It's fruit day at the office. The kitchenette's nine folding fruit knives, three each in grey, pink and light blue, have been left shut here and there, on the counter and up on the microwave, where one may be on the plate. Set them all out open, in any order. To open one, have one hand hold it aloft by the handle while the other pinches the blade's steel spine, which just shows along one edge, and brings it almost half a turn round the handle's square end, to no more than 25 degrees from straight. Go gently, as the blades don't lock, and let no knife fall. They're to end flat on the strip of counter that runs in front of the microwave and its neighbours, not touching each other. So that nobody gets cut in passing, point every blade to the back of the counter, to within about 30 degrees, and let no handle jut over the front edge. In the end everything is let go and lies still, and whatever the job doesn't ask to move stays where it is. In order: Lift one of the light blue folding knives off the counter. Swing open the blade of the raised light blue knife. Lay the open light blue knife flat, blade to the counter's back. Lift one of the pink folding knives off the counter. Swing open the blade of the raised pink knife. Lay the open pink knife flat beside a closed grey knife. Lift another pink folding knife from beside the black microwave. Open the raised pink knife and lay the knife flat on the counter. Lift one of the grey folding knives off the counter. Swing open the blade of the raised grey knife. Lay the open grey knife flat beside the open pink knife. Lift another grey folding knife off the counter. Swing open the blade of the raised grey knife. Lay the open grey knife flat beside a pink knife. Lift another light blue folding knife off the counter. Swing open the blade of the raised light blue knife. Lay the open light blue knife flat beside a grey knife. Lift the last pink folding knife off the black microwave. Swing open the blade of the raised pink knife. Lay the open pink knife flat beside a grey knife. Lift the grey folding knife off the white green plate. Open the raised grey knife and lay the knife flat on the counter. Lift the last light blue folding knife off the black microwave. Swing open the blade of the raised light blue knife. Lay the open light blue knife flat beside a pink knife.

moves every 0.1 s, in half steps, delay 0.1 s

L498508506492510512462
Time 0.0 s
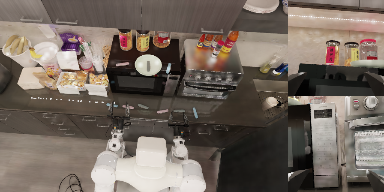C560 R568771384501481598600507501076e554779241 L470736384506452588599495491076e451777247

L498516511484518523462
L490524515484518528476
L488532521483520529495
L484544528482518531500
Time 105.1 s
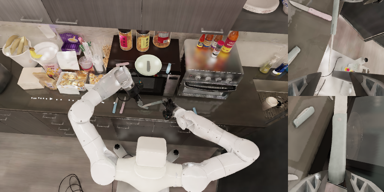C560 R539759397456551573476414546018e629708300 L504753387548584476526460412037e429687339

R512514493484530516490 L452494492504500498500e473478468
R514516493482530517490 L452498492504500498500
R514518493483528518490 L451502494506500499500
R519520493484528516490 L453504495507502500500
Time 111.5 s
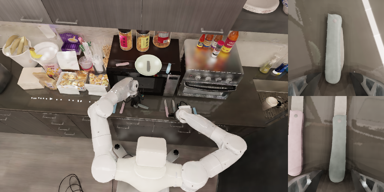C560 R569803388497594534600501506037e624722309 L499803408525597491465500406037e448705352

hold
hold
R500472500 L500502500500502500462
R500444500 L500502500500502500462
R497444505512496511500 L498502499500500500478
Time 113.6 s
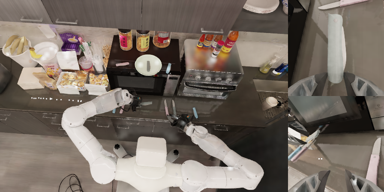C560 R550779381435533568574548547019e634721279 L505784402553581526507527404020e416701335

R461494490522490524500 L529480467512476475490
R460492495522490524500 L529482467513476477490
R461494498521490526500 L528484466513478477490
R463492502521490526500 L529484467514478476490
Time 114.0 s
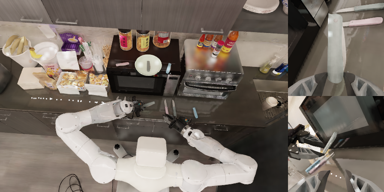C560 R542775380426507567560552561019e632726285 L511780397559567545529534411020e409706329

R465494505522490524500e479554539 L527486470512478475490
R467492507522490524500e474560538 L527486470511478476490
R469490513524490526500 L523490477513476477490
R470490516524490526500 L523490477513478477490e508546510
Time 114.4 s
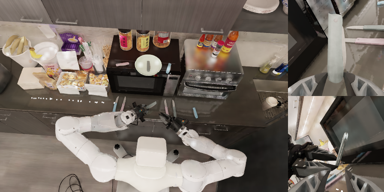C560 R536773381422485561547551572019e629735293 L515778393560553560548536420020e407712327

R472492520513496513500 L519494479511482481490e509542511
R475494519 L513492487508486484490
R479488517 L511494491508490488490
R481488514 L507494493507492490490
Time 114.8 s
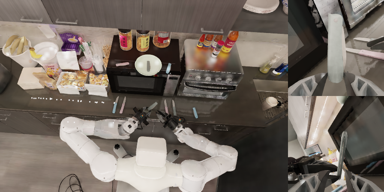C560 R530771384423471556539549578019e623743301 L519776389556538573566534432020e409720330

R487492508 L506496494503494495490
R488492507 L505498496504494493490
R487492508 L505496496505492489490
R486490510e493512503 L502500497504490491490
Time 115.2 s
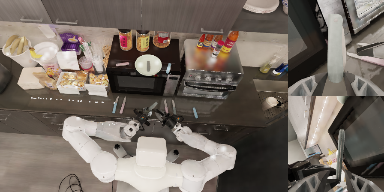C560 R527771386423471556539549578019e622744302 L520776389554532578571532438020e411723332

R486490510e494512501 L503498499506490492490
R490494508 L503496499506492492490
R493496503 L503496499503496495490
R496498502
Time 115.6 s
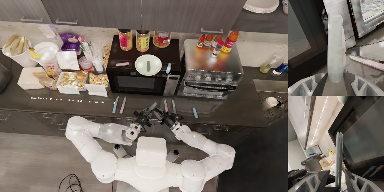C560 R525769388422471556538548579019e621745303 L520776388551526582577529443020e413727334

L501496503
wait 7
R500500500
R501502503
hold
hold
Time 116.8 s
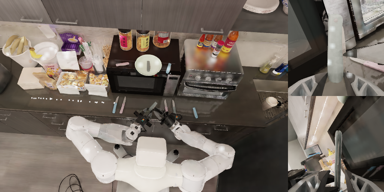C560 R525769388422471556539548579019e621745303 L520776388551525582577529443020e414727334

R500500500500500500481
R500500500500500500481
R500500500500500500494
hold
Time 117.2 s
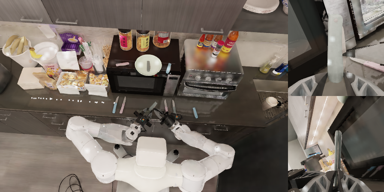C560 R525769388422471556539548579001e621745303 L520776388551525582577529443020e414727334

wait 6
L500500500500500500525
L500500500500500500525
L500500500500500500519
hold
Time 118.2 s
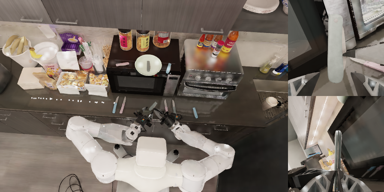C560 R525769388422471556539548579001e621745303 L520776388551525582577529444042e414727334

hold
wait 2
R504500498498496496499 L500502500504504508500
R505500496494492491499 L502502501509510516500
R511496495492488480499 L500506500508512520500
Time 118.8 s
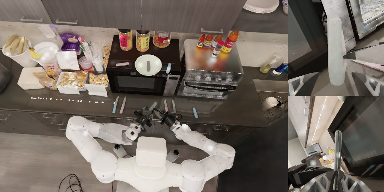C560 R525770388421473555538549579001e622744303 L521775388552525582575534443043e413726334

R512496493487484472499 L499506502508512520500
R517492497487484469499 L500504500504506512500
R515492496488482471499 L497504501
R515492496488482471499
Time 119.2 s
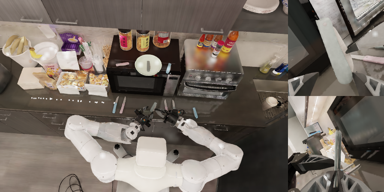C560 R527770387411495546538549578001e626735300 L521776389554527580567544440044e413724334

R515490496488482471499
R514486497488482471499 L490496508500500500484
R514486500488482471499 L479488517500500500484
R515484503488482471499 L486490514500500500491
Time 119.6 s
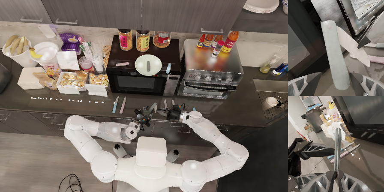C560 R530770386408521532538549578001e628728300 L520775390554527580567544440033e412723333

R515484503487482472499 L497494505
R509486504492486480499 L497494505507508512472
R506490506496492485499 L491490511512514525472
R505494503496494488499e495500511 L486490514513516528481
